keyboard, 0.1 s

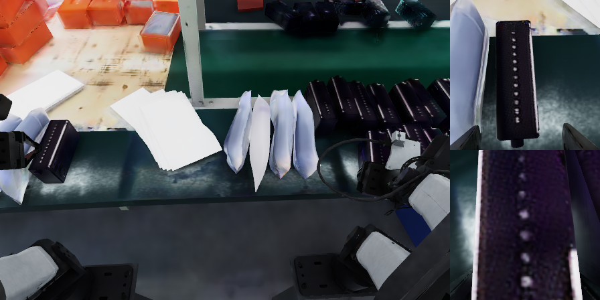R 361 531 291, 15 79 60, 97 1 -25, 66. L -412 430 299, 0 78 62, 100 -1 1, 58. Camera 571, 1 82 57, 100 -1 0

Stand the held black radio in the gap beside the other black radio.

L> d1 s1 x1
